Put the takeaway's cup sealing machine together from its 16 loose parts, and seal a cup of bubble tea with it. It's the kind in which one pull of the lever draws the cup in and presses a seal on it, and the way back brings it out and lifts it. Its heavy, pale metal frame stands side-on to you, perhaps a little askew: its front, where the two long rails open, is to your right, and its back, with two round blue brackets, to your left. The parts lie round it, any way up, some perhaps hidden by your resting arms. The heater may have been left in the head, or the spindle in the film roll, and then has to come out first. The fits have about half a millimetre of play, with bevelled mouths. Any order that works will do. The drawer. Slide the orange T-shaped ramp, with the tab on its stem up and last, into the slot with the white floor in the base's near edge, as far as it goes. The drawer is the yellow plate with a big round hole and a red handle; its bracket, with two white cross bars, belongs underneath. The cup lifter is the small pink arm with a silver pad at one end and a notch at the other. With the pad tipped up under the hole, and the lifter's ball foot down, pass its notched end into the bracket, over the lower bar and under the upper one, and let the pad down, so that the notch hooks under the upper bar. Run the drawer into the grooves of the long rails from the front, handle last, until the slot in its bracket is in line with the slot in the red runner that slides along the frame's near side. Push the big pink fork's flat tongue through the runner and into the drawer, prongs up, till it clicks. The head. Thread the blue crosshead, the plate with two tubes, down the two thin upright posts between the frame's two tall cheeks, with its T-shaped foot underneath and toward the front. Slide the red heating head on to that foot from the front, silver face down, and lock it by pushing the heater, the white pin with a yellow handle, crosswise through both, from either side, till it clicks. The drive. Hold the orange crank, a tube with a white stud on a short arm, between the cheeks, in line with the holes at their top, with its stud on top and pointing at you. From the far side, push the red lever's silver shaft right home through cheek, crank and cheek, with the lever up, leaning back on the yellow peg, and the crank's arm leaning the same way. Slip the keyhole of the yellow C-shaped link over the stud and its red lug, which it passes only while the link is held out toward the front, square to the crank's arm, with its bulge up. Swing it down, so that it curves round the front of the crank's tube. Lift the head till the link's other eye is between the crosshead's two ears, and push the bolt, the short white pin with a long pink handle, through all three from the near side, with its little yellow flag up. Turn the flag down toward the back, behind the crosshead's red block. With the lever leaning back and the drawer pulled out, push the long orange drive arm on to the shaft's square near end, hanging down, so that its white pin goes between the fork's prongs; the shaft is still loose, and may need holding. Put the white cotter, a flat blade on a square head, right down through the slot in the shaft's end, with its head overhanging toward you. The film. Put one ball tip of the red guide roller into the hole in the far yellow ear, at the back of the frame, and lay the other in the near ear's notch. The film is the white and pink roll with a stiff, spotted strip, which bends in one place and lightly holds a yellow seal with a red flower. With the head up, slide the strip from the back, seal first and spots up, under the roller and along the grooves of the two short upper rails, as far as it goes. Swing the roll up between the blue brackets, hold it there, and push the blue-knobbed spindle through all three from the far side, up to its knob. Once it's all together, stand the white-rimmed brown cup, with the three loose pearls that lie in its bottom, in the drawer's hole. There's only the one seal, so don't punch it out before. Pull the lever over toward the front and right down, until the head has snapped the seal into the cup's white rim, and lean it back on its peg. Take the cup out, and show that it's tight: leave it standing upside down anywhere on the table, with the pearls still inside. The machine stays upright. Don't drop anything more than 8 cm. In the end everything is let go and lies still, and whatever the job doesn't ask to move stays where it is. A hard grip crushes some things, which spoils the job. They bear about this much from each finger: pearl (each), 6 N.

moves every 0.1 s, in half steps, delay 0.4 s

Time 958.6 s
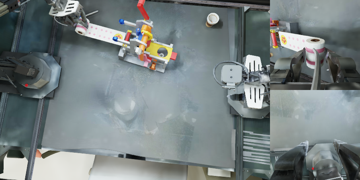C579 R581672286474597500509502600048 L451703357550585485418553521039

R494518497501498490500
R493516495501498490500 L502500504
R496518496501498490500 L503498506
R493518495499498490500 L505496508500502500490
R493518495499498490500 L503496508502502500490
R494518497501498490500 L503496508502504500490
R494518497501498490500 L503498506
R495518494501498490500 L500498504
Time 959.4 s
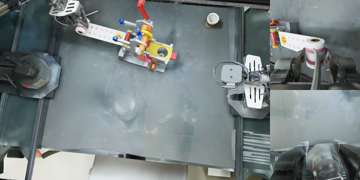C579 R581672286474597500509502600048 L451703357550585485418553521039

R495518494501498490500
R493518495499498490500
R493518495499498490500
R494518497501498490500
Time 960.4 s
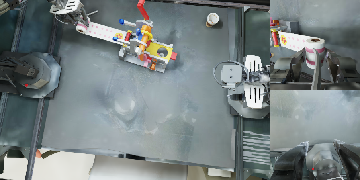C579 R581672286474597501509502600048 L451702358550585485418553523039

R493518495501498490500
R493518495501498490500
R493518495501498490500
R495518494499498490500
R495518494499498490500
R493518495501498490500
R493518495501498490500
R493518495501498490500
R495518494499498490500
R493518495499498490500
R493518495501498490500
R495520494501498488500
R493518495501498490500
R493518495501498490500 L506502497
R495518494499498490500 L510502497
R495518494499498488500 L516502494
R493518495501498490500 L518500494500500498490
R493518495501498490500 L519498494
R495518494501498490500 L521498492
R495518494499498490500 L523498490
R493520495499498488500 L500500500500500500490
R493518495501498490500 L500500500
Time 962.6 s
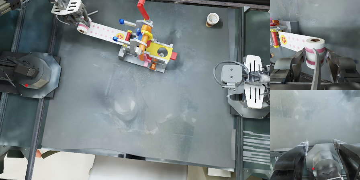C579 R581672286474597500509502600048 L453703358550585485418552524039

R493516495501498490500
R493518495501498490500
R494518497499498490500
R493518495499498490500
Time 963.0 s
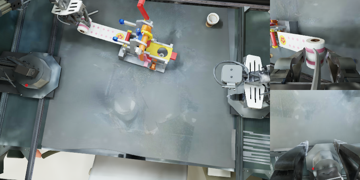C579 R581672285474597500509502600048 L453703358549586485418551524039

R493518495501498490500 L504496496500500498490
R494518497501498490500 L507492491502500496490
R493518495501498490500 L507490489501502494490
R493518495499498490500 L509490491501502494490
R493516495499498490500 L509496491
R493518495501498490500 L509498491496500496490
R494518497501498490500 L509498493494500499490
R495518494501498490500 L509496493492500499490
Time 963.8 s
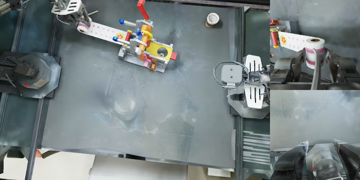C579 R581672286474597500509502600048 L453703358550585486419552525039

R493518495501498490500 L510492497492500499490
R493518495499498490500 L510492497
R493518495499498490500 L510492495
R494518497501498490500 L509490493500500498490
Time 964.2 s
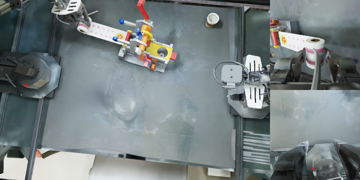C579 R581672286474597500509502600048 L453703358550585484418553524039

R493518495501498490500 L509490493504500496490
R493518495501498490500 L509490491508500495490
R495518494501498488500 L509492489508502495490
R493516495499498490500 L507498485506502497490
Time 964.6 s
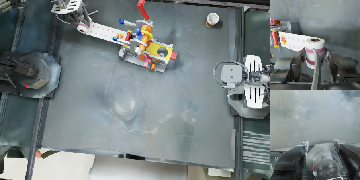C579 R581672285474597500509502600048 L453703358550585483418553523039

R495518494499498490500 L507500487
R493518495501498490500 L507500489500502498490
R493518495501498490500 L507500489496502498490
R493518495499498490500 L507500489
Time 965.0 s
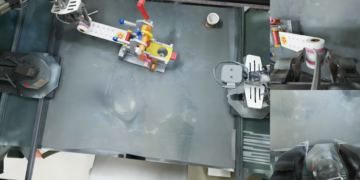C579 R581672286474597500509502600048 L453702358551585486419553524039

R493518495499498490500 L507498491
R493518495501498490500 L507496493
R493518495501498490500 L507498493
R493518495501498490500 L507498493
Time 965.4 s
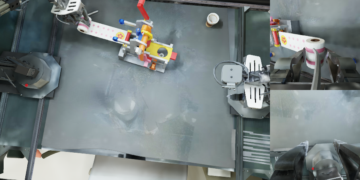C579 R581672286474597500509502600048 L453702358551585486419553524039

R493518495499498490500 L508496495
R493516495499498490500 L508496495
R493518495499498490500 L510496495
R494518497501498490500 L508496495
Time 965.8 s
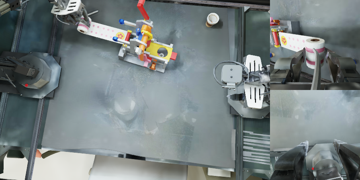C579 R581672285474597500509502600048 L453702358551585485419553524039

R494518497501498490500 L508496495
R493518495501498490500 L508496495
R493518495501498490500 L508496495
R494518497501498490500 L508496495
R495518494499498490500 L508496495
R493518495499498490500 L508496495
R493518495501498490500 L510496495
R493518495501498490500 L508496495
R495518494499498490500 L508496495
R495518494499498490500 L508496495
R493518495501498490500 L508496495
R493518495501498490500 L508496495
R494520497501498488500 L508496495
R493518495499498490500 L510496495
R493518495499498490500 L508496495
R495518494501498490500 L508496495
R494518497501498490500 L508496495
R493518495501498490500 L508496495
R495518494501498488500 L514498497498504498490
R495518494501498488500 L519498494496506498490
R495518494499498490500 L523496494494506499490
R494516497499498490500 L527494491496506496490
R493518495501498490500 L531492489498506496490
R494518497501498490500 L534490482500506496490
R493518495501498490500 L500500500500500500490
R494518497501498490500 L500500500
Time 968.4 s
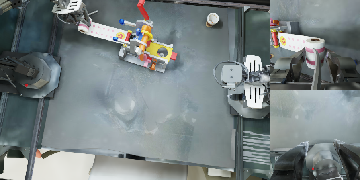C579 R581672285474597500509502600048 L453703358550585482418553523039

R493518495499498490500
R493518495499498490500
R493516495499498490500 L499500494502504496490
R493518495501498490500 L499500488503506494490
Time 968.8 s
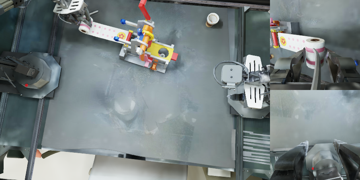C579 R581672286474597500509502600048 L454703358550585482418553524039

R494516497501498490500 L499502490501504494490
R493518495501498490500 L501502492
R494518497501498490500 L502500496498502500490
R494516497501498490500 L502500498494500501490
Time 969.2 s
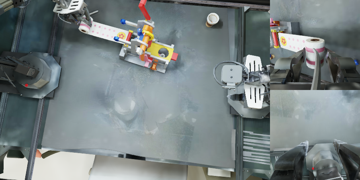C579 R581672285474597500509502600048 L454703358551584482420554525039

R493518495499498490500 L502498500492500501490
R493518495499498490500 L504496502492500503490
R495518494501498490500 L502494500
R493518495501498490500 L502492500
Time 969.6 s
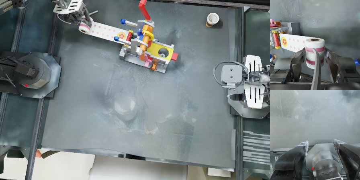C579 R581672286474597500509502600048 L454703358551584481420555526039

R493518495501498490500 L502492496502500498490
R493518495499498490500 L502494496504500498490
R493518495499498490500 L501494492508500497490
R493518495501498490500 L499498490508500497490
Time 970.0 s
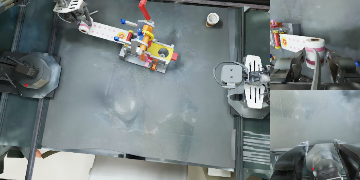C579 R581672285474597500509502600048 L454702358550584478420555524039

R494518497501498490500 L499500488506500497490
R495518494501498488500 L499502490
R493518495499498490500 L499506492500502500490
R493518495499498490500 L499506494496502500490
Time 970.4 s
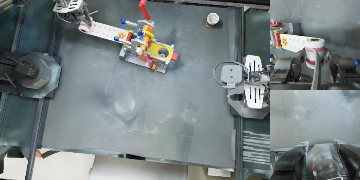C579 R581672285474597500509502600048 L454702358551584481420555525039

R494518497501498490500 L502504496
R493518495501498490500 L502502498
R493518495499498490500
R494518497501498490500
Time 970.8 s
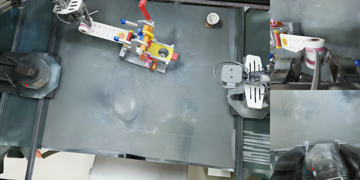C579 R581672285474597500509502600048 L454702358552584482420555525039

R494518497501500490500
R493518495501498490500
R493516495499498490500
R495518494499498490500
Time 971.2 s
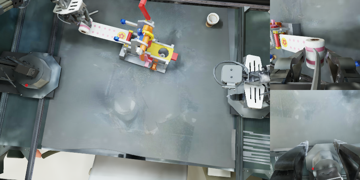C579 R581672286474597500509502600048 L454703357551583480420555525039

R495518494501498490500
R493520495501498488500
R494518497501498490500
R493516495499498490500
R493516495499498490500
R493518495501498490500
R494518497501498490500
R493516495501498490500
R496518496501498490500
R495518494499498490500
R493518495499498490500
R493520495501498488500
R496518496501498490500
R493516495501498490500
R494518497501498490500
R493518495499498490500
R493518495499498490500
R495518494501498488500
R496518496501498490500
R495518494501498490500
R494518497501498490500 L494498503
R493518495499498490500 L490498503
R493518495499498490500 L484498506
R494520497501498488500 L481500508
R493518495501498490500 L479502512498502502490
R493516495501498490500 L477502514496504504490
R496518496501498490500 L477502514496506504490
R493516495499498490500 L478504516494508505490
R493518495499498490500 L485504512496504504490
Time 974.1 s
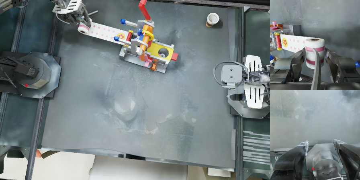C579 R581672285474597500509502600048 L453702357552583478422556526039

R493518495501500490500 L495500509
R494518497501498490500 L500498504
R494518497501498490500 L502500502
R493516495499498490500
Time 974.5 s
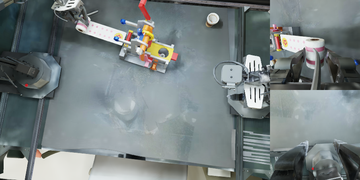C579 R581672285474597500509502600048 L451702358550582473422556528039

R495518494499498490500 L496502502
R495518494501498490500 L492502505
R493518495501498490500 L492504505
R493518495501498490500 L494502505
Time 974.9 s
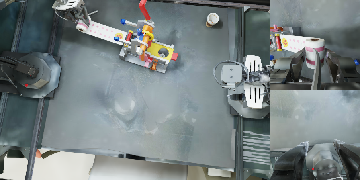C579 R581672286474597500509502600048 L453701358549582472422556529039

R493518495501498490500 L494502505
R495518494499498490500 L494502503
R495518494499498488500 L494502505
R493520495501498488500 L494502503
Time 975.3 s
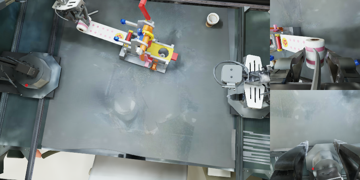C579 R581672285474597500509502600048 L453701358549583473422556528039

R493518495501498490500 L494502503
R493518495501498490500 L494502505
R493516495499498490500 L494502503
R493516495499498490500 L494502503
R493516495501498490500 L494502505
R493516495501498490500 L494502505
R493518495501498490500 L494502505
R493518495499498490500 L494500505
R493516495499498490500 L494502503
R494518497501498490500 L494504503
R494518497501498490500 L494502505
R493516495501498490500 L494502505
R495518494499498490500 L494502503
R494518497501498490500 L494502503
R493518495501498490500 L494504503
R493518495501498490500 L494502503
R493516495499498490500 L496504502
R493518495499498490500 L500502502
R494518497501498490500 L502502502
R493518495501498490500 L504502500
R493516495501498490500 L504502500
R494516497501498490500 L504502500
R495518494499498490500
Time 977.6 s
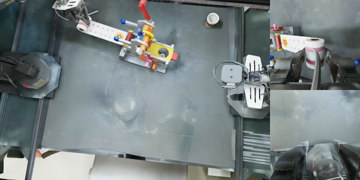C579 R581672285474597500509502600048 L453701358549583473422556528039

R493516495499498490500
R493518495499498490500 L498502504
R493518495501498490500 L498502504
R494518497501498490500
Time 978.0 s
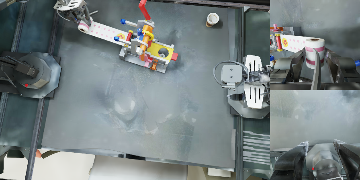C579 R581672286474597500509502600048 L454702358549583473422556528039

R493518495501498490500
R493516495501498490500
R493518495499498490500
R495518494499498490500
R493516495501498490500
R493518495501498490500
R493518495499498490500
R493516495499498490500
R493518495501498490500
R494518497501498490500
R493518495501498490500
R493518495499498490500
R493518495499498490500
R493518495499498490500
R494518497501498490500
R494518497501498490500
R494518497501498490500
R493518495501498490500
R493518495501498490500
R494518497501498490500
R495518494499498490500 L504498498
R493518495499498490500 L506498497
R493518495501498490500 L508498497
R494518497501498490500 L512498497
R496518496501498490500 L514498495
R495518494499498490500 L512498495
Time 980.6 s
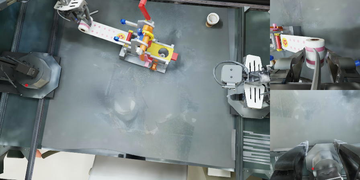C579 R581672285474597500509502600048 L454702358549583473421555528039

R494518497501498490500 L514498495
R493518495501498490500 L512498495
R493518495501498490500 L514500495
R493518495499498490500 L514498495
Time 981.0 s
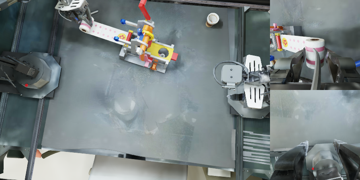C579 R581672285474597500509502600048 L456702358548583473421555528039

R493518495499498490500 L514498495
R495518494501498490500 L514498495
R493518495501498490500 L514498495
R493518495501498490500 L513498493
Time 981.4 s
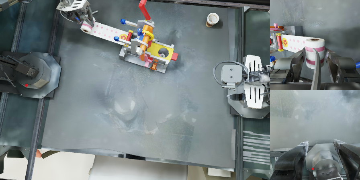C579 R581672286474597500509502600048 L457702357548583474421555528039

R495518494501498490500 L509498493
R493516495499498490500 L508498495
R493518495499498488500 L506498497
R495518494501498488500 L506498497
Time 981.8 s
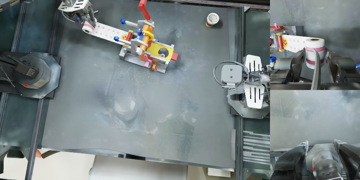C579 R581672286474597500509502600048 L459702357548583473421555528039

R495518494501498490500 L504498498
R495518494501498490500 L504498498
R494516497499498490500 L504498498
R493518495499498490500 L504498496
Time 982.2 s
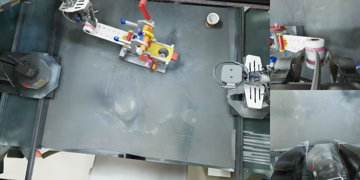C579 R581672285474597500509502600048 L459702357548583474421555528039

R493518495501498490500 L504498498
R494518497501498490500 L504498498
R494518497501498490500 L504498498
R494516497499498490500 L504498498
R493518495499498490500 L504498498
R494518497501500490500 L504498498
R494516497501500490500 L504498498
R493518495501498490500 L504498498
R493518495501498490500
R494516497499498490500
R493518495499498490500
R493516495501500490500
R494516497501500490500
R494516497501498490500
R493518495499498490500
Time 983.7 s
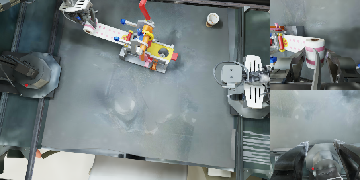C579 R581672285474597500509502600048 L459702357548583473421555528039

R493518495499498490500
R495518494501498490500
R493516495501498490500
R493518495501498490500
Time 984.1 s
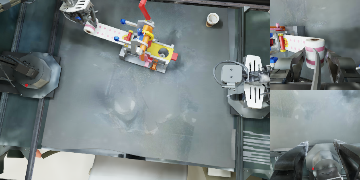C579 R581672286474597500509502600048 L460701356549583473421555528039

R495518494499498490500
R495518494499498490500
R493518495501498490500 L502500500
R493518495501498490500 L506500497
R494518497501498490500 L508500497
R493518495499498490500 L512500497
R495518494501498490500 L516502494
R493516495501498490500 L515502492
R493518495499498490500 L515502492
R493518495499498490500 L515502492
R493516495501498490500 L517502492
R493518495501498490500 L517500492
R493518495499498490500 L515502492
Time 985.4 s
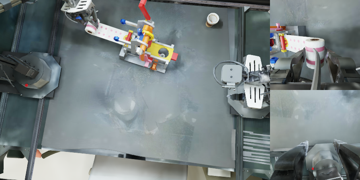C579 R581672286474597501509502600048 L462701356549583474421555528039

R493518495501498490500 L515502492
R493516495501498490500 L517500492
R493516495499498490500 L517500492
R495516494499498490500 L517500490
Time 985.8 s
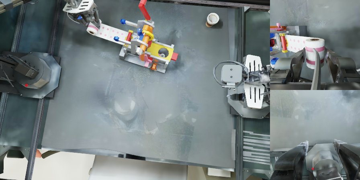C579 R581672286474597501509502600048 L463702355548583474421555528039

R493516495501498490500 L515500492
R493518495501498490500 L515500492
R495518494499498490500 L517500490
R495518494499498490500 L517500492
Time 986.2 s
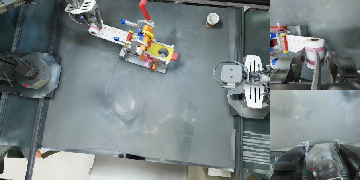C579 R581672285474597500509502600048 L465702355548583474421555528039

R493518495501498490500 L517500490
R493518495501498490500 L515502492
R493518495501498490500 L517500492
R493518495499498490500 L517500492
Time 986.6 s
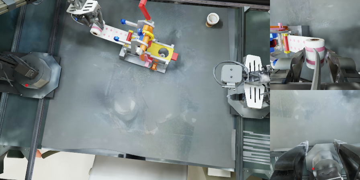C579 R581672285474597500509502600048 L467702354548583474421555528039

R493518495499498490500 L515502492
R493518495501498490500 L515500492
R493518495501498490500 L515500492
R493518495501498490500 L515500492
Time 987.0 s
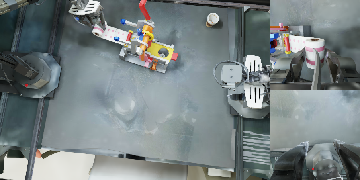C579 R581672286474597500509502600048 L469702354548583474421555528039

R493516495499498490500 L515502492
R493516495499498490500 L514502495
R495518494501498490500 L513500493
R493516495501498490500 L514502495
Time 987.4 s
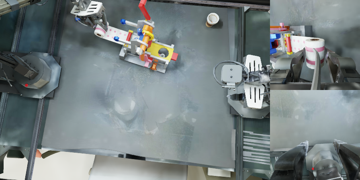C579 R581672286474597500509502600048 L471702353548583473421555528039

R493518495501498490500 L513502493
R495518494501498490500 L516502494
R493518495499498490500 L514502495
R493516495499498490500 L514500495
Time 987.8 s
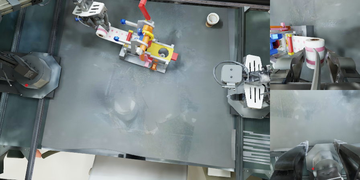C579 R581672286474597500509502600048 L473702352548583473421555528039

R495518494501498490500 L514500495
R495518494501498488500 L514502495
R493518495501498490500 L514502495
R493516495499498490500 L513502493
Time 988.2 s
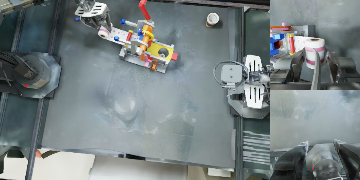C579 R581672286474597500509502600048 L475702352548583473421555528039

R493516495499498490500 L514502495
R493518495499498490500 L514502495
R493516495501498490500 L514502495
R493516495501498490500 L514502495
